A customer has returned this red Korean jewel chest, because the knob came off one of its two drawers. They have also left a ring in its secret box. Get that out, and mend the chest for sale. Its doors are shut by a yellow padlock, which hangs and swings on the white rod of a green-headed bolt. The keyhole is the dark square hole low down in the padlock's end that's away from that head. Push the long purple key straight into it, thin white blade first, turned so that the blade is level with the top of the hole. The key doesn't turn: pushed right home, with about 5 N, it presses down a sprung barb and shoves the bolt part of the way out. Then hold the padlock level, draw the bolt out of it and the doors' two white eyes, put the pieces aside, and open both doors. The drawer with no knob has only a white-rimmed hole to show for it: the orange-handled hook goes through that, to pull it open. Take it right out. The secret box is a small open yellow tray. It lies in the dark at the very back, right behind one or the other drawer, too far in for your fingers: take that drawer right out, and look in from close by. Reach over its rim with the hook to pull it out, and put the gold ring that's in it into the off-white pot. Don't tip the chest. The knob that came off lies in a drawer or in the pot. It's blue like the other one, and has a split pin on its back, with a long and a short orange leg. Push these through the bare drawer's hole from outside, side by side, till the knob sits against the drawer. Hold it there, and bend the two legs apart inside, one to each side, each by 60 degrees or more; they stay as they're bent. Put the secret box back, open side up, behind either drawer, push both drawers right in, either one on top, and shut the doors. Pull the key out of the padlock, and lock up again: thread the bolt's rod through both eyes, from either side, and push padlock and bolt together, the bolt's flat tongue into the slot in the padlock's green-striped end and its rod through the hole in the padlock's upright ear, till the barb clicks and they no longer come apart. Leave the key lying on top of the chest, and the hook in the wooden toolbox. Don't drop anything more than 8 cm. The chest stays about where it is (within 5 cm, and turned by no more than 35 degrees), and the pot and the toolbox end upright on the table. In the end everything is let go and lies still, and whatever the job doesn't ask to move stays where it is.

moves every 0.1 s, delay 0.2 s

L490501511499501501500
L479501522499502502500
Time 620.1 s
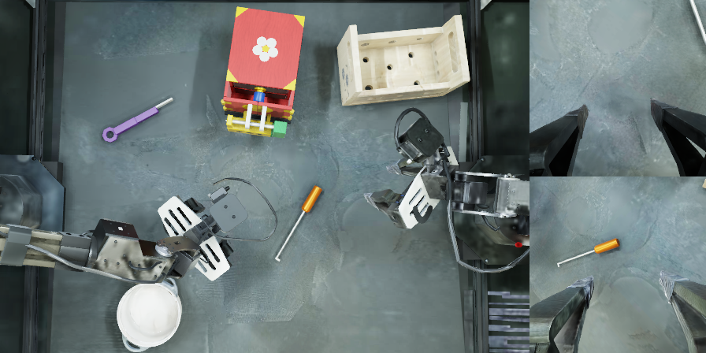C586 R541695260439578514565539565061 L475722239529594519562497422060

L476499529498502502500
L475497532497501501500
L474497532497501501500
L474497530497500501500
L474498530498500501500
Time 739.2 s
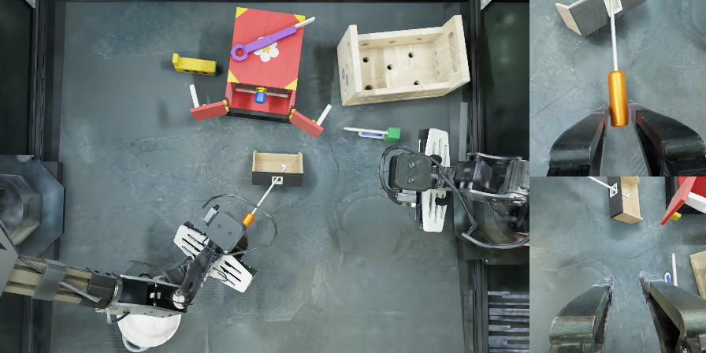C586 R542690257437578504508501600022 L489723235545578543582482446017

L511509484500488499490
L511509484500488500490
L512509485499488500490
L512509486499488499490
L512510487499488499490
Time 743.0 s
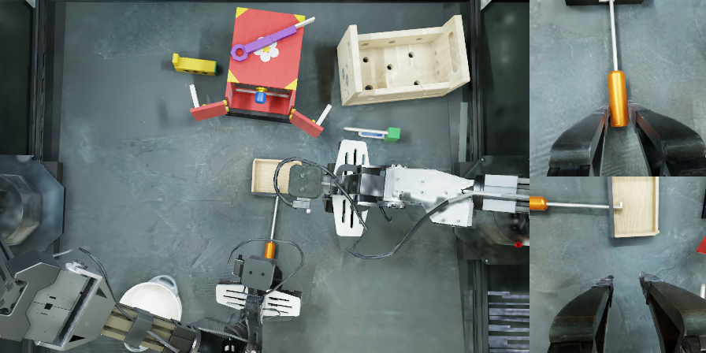C586 R519708254468595501507501600022 L503733222523578558597481486017

R474514496500499491500
R480508497500500494500
R485507498500500497500
R488506500500500498500
R490505500
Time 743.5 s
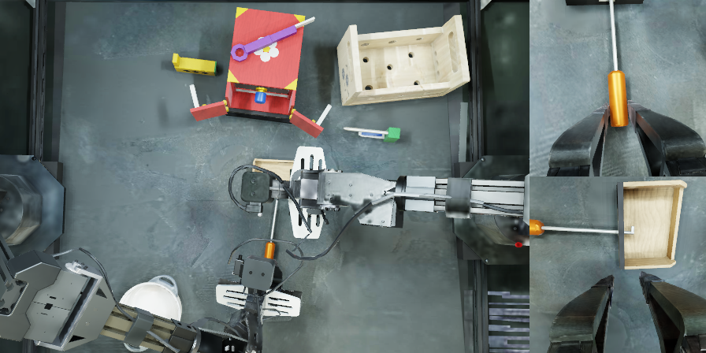C586 R509718252484599500507501600022 L503733222523578558597481486017

R492503499
R493501499500500500500
R493501499
R493500499
R493500499500500501500
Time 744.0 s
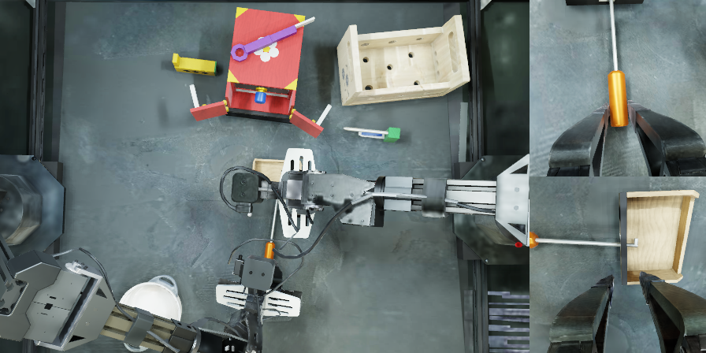C586 R506723252488599499507502600022 L503733222523578558597481486017

R493498499
R494496499
R495494500
R495493500
R495492500
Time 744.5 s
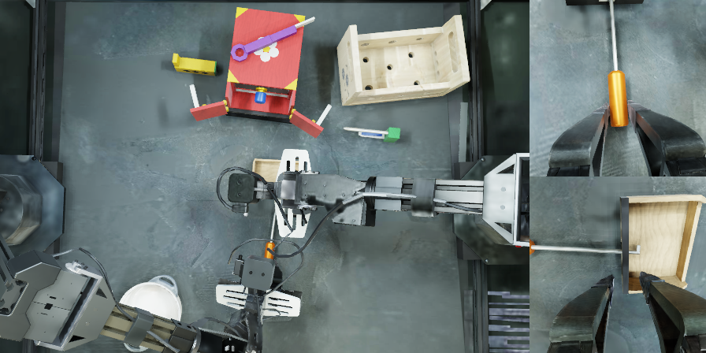C586 R505725252489599499507502600022 L503733222523578558597481486017

R496492500
R496492500
R497493500
R497493499
R497493499
R498495499
R500498501
hold
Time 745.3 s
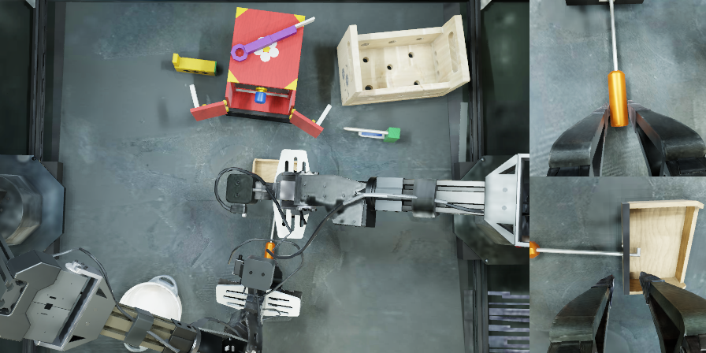C586 R504724252488599499507502600022 L503733222523578558597481486017

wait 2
L499500498
L499500494
L499499491
L499499489
L499499492
L499500494
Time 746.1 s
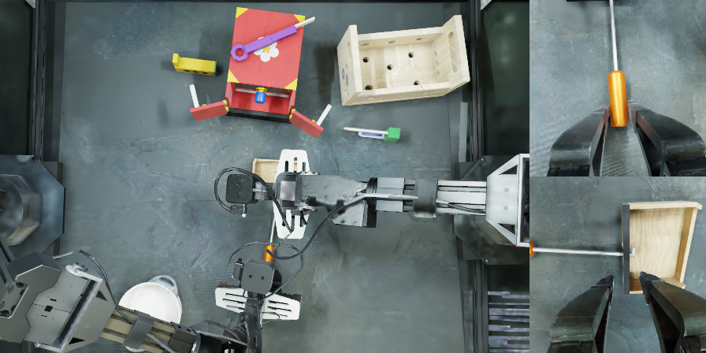C586 R504724252487599499506502600022 L502733221523578558597482486017

L500499494
L500500495
L500499493
L499499492
L499499494
